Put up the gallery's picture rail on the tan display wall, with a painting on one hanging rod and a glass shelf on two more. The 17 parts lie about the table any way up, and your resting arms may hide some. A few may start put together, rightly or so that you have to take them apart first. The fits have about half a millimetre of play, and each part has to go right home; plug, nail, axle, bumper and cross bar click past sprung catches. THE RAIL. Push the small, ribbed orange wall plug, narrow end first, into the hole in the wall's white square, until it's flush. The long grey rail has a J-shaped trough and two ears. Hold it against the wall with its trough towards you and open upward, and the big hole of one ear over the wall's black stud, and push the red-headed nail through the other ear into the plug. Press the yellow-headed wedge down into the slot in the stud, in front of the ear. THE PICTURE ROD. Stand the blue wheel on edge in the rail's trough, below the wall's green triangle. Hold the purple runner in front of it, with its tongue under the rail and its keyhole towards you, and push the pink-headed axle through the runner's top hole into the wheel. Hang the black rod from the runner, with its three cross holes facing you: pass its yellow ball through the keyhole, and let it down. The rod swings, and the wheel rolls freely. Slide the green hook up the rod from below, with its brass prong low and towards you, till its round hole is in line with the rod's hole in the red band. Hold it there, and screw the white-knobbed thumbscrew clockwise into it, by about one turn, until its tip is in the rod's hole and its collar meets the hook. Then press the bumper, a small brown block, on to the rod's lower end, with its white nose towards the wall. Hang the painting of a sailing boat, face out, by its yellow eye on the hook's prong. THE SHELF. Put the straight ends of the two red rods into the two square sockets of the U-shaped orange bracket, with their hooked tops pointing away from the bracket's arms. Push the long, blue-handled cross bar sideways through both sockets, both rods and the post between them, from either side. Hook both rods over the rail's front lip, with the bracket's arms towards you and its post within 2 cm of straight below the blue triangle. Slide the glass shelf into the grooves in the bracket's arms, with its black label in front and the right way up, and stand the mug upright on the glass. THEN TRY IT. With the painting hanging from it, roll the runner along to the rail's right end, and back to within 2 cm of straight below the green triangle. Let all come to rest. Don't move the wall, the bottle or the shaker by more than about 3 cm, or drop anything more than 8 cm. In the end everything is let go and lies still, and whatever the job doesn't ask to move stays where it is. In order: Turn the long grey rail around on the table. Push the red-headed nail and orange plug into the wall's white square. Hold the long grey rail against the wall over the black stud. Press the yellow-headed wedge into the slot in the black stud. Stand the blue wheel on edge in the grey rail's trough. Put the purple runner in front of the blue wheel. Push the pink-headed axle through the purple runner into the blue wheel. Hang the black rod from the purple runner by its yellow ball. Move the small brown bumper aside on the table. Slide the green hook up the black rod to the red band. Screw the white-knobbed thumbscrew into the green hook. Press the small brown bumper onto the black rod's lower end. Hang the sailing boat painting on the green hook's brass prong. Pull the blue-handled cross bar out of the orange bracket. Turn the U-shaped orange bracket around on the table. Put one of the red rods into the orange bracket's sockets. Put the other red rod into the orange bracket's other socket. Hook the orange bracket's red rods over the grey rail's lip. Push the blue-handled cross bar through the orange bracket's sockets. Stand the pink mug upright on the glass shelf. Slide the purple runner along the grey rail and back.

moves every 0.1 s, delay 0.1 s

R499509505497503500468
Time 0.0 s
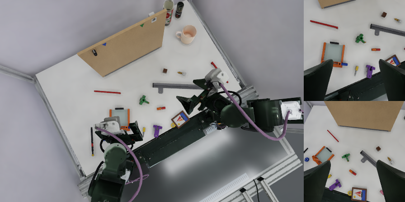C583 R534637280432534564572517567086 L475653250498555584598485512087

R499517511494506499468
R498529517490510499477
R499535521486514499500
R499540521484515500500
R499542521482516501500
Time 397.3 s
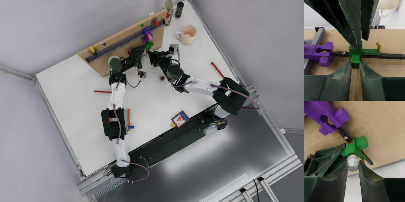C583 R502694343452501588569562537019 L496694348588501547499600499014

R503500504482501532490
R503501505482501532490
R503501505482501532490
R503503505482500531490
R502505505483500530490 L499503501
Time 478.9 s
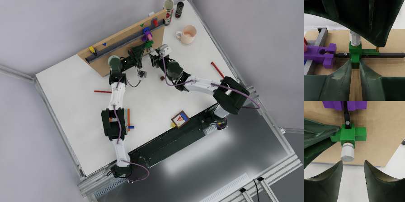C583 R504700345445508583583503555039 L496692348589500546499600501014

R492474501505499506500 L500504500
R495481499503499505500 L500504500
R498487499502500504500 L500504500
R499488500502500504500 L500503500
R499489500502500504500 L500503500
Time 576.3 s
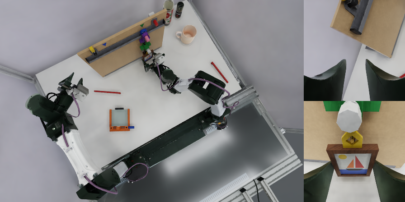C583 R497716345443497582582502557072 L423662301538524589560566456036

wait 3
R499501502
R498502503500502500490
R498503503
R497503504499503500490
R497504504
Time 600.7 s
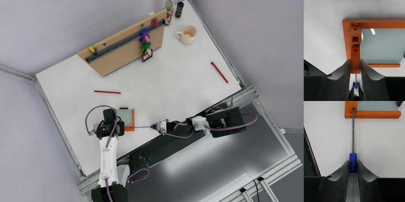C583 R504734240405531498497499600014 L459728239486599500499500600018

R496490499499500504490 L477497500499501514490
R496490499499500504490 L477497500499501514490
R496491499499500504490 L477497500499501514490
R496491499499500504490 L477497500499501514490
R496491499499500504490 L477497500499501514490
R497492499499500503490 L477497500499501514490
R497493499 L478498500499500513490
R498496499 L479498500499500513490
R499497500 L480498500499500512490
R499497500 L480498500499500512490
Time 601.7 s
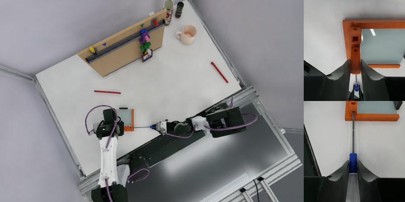C583 R503733239404529497497500600013 L458728239484599500500500600018

L481498500499500512490
L482498500499499511490
L482498500499499511490
L484498500499499510490
R501503500 L485498500499499510490
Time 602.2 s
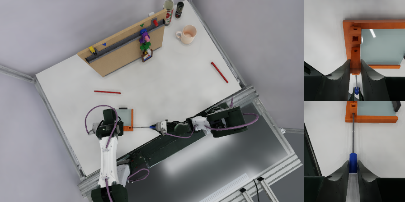C583 R502731239404527497497500600013 L456728239481598500500500600018

R502504501 L487498500499499508490
R502504501 L488498500499499508490
R502504501 L490498500500499506490
R503506501 L493498501500499504490
R504510502501500497490 L497498501
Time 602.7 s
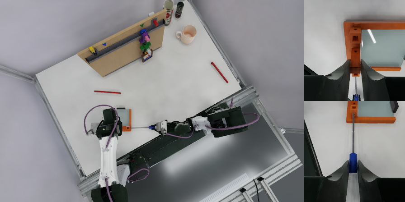C583 R502729239403525497497501600013 L453728239475597499500501600018

R505511502502500496490 L499498501
R505511502502500496490 L501499501
R505511502501500496490 L502499502
R505511502501500496490 L502499502
R505511502501500496490 L503499502
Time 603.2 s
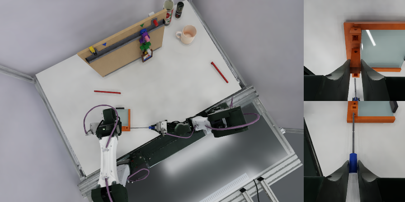C583 R501729239403525497497501600013 L452728239472596499499501600018

R505511502501500496490 L503499502
R505510502501500496490 L503499502
R504508502501500497490 L503499502
R503506502 L503499502
R502503501 L503499502
R501502501 L503499502
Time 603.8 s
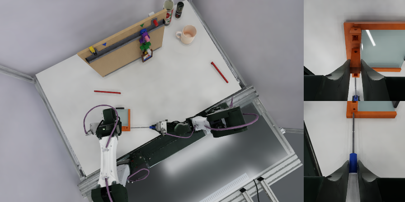C583 R502732239404528497497500600013 L452728239472596499499501600018

L503499502
L502499501
L502499502
R502499500500500499490 L500499500500500499490
R504501500500500498490 L498500499500500500490
R506502500500500497490 L498500499
R507501500500500497490
R506499499
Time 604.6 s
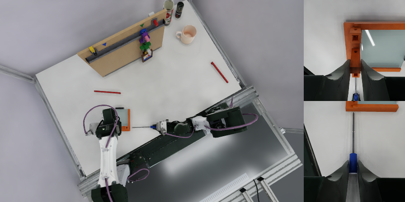C583 R504734240405531497497499600013 L452728239472596499499501600018

R505499499499500498490
R504500499 L499497499
R503502498 L499495499
R503502498 L500489499
R503502498 L501484499
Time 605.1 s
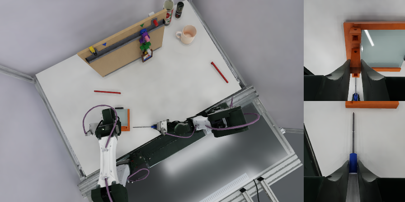C583 R505734240405532497497499600014 L451728239472596499498501600018

R503501498499500499518 L502479500
R503501498499500499518 L502475503
R503502498499500499517 L502474504503502501490
R503502498 L502474504503502501490
R508495499 L502479503503502501490
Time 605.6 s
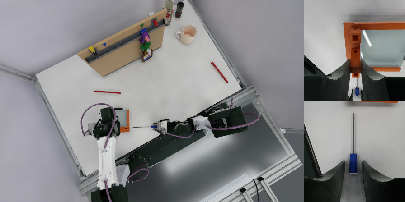C583 R505734240405532497497500600030 L451722238473596496497504600018

R513489499 L502485503503502501490
R515485500 L502490503503502501490
R508486501 L502491504504502501490
R505488503 L502491505504502501490
R505492504 L501491505504502501490
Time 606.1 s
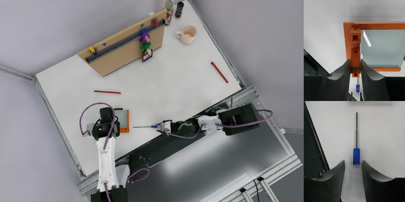C583 R510731238406533495495500600030 L451720238473596495497505600018

R506491504 L501492505504502501490
R504487503 L501494505503502501490
R503487503 L501498503
R504489504
R504491505
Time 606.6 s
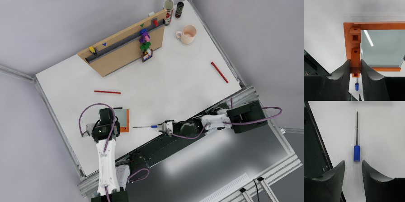C583 R512728238406534494494500600030 L452718238472596498498502600018

R502492505
R500494504
R498496504
R498496504
R497495504500502502500
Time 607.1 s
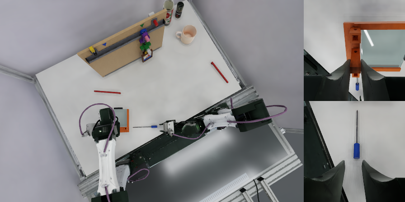C583 R514728238407535495494500600030 L452718238472596498499502600018

R497494504500502502500
R497494503500502502500
R497494503500502502500
R497495503
R497497502
R498498501
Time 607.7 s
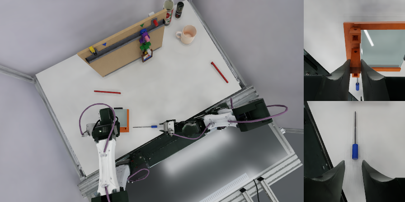C583 R514727239406534496496500600030 L452718238472596498499502600018

R498498499
R498498499
R498498499
R498498499
R498498499
R498498499
R498498499
R498498499
R498498499
R497499509501503498500 L502500504500504500490
R496501519503506495500 L504500508500509500490
R498503533505510490500 L507500514500515500490
R502507543507512486500 L509499519501520500490
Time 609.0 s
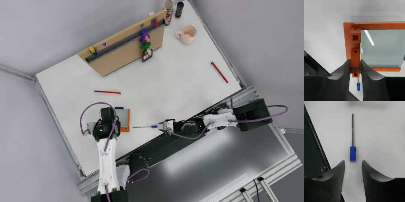C583 R512726242406535499499500600030 L452719239472596498503503600018

R508509548507514482500 L510498522502523499490
R514513550508514479500 L510497524502524499490
R516515539507510480500 L508497519502519499490
R522515539507509479500 L509498520502520498490
R527513539507509478500 L511498520502521498490
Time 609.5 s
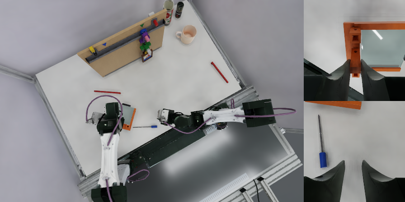C583 R512725259414548519518494598030 L456719246472596506530503595018

R525510535506508480500 L510498518502519498490
R528506535505509480500 L512498521502520497490
R533505535504509479500 L513497521502520497490
R534506533504509480500 L512497520502519496490
R538502533503509480500 L514498521503520496490
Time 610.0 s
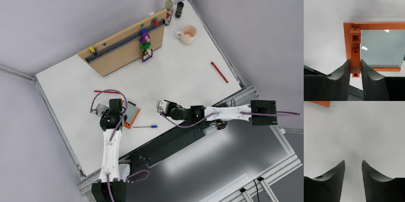C583 R518724273428561532530486594030 L458719252473596511552505585018

R542501530502509479500 L514498520503520496490
R542501528502508479500 L514498520502519496490
R546499526501509479500 L514497522502520496490
R550499523500509478500 L514497522503521496490
R550498521499508478500 L513497521503520496490
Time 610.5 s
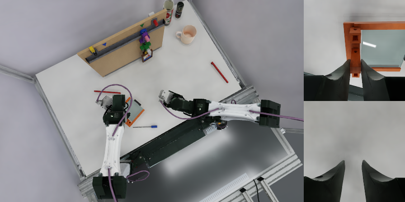C583 R528721283442571540539480590030 L461720256476596515568505573018

R552496522498509478500 L515497521503521495490
R554496522497509477500 L515497522502522495490
R552498519497508478500 L515497522503520495490
R552500520495508478500 L516497522503521495490
R552502520494508478500 L516497522503522495490
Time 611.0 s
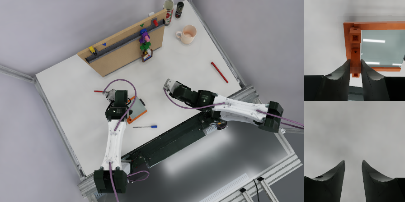C583 R543717294464581546549474583030 L464720263482596520584505554018

R547502519493507479500 L515496521503521495490
R544506520491506479500 L516496522503521495490
R543510520488505479500 L516496522503522495490
R539511518488505482500 L516496521503521495490
R540511517486505483500 L517497522503521495490
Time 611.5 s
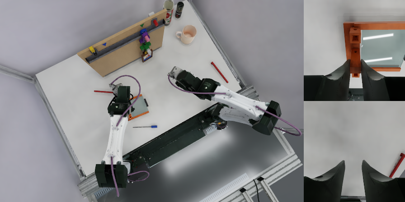C583 R555716306484587546556469577030 L467720268486596523594505535018

R540510515485504485500 L517497521502522495490
R538509513484504486500 L517496521502521495490
R541510512483505487500 L517496521502522495490
R542511509481504488500 L517496520502522494490
R541510507481504489500 L517496519502521494490
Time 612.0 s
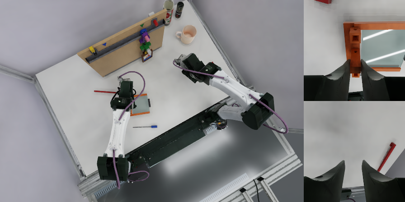C583 R568718317502593537562470572030 L470721274492597525599505512018

R544511505480505491500 L518497518502521494490
R544511502479505493500 L518497518502522494490
R544510500479504494500 L518496517502522494490
R545511497478505496500 L518496518502522494490
R544511494477504497500 L518496517501522494490
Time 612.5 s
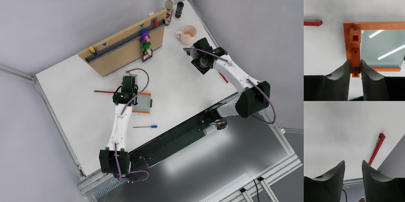C583 R586721327514597520571476567030 L473721281499596526599504487018

R543511492477504499500 L519496516500522494490
R544511489476505500500 L519497515500523494490
R543510486476505502500 L520497514499524494490
R535508483478504502500 L518497511499522494490
R532508481479503504500 L519497513499524494490
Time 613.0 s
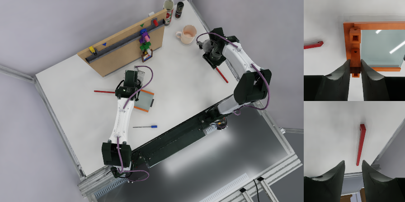C583 R602724331516599503578485561030 L477721288505596526594504466018

R530507480479503505500 L520497514499526494490
R520505480482501505500 L522497516498529493490
R510503479485499504500 L523497517498531493490
R500501478488497504500 L524497515498532493490
R495499479489496503500 L523497513497532494490
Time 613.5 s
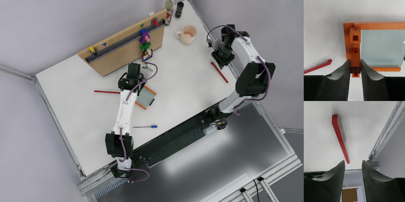C583 R613727331514599492583492556030 L481721296513596524580504440018

R495499480490497503500 L523499510497530494490
R495500480490497503500 L522501509497529494490
R495500482491498503500 L519506503496524493490
R496500485492498502500 L516508500496519493490
R497500488494499501500 L513506497496514493490
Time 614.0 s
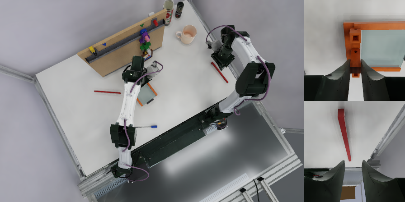C583 R612726328512598487581498558030 L485724304519597517556504417018

R498501492496499500500 L512505495497509493490
R499502496 L512503495498506493490
R500502498 L512504495498504493490
R501502499 L512505495498503493490
R501502499 L512508495498503493490
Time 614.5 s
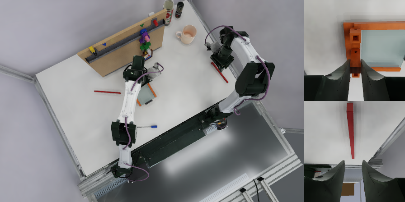C583 R612726326512598484581500559030 L486726304520597515550504414018

L512511494497502493490
L511510493497502493490
L511508493497502493490
L511507493497502493490
R501500502 L510507493497502493490
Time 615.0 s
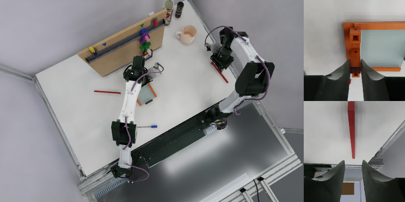C583 R612726326512598483581500559030 L486727305520597516550504413018

R501500502 L509507493497502494490
R500500502 L509507493497501494490
L508505493497501495490
L506503494497501496490
L504502495498500497490
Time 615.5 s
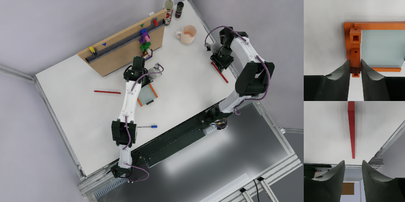C583 R612726326512598483581500559030 L488728304523596514549501413018

L503501496
L503501496
L503501496
L502501497
L502501497
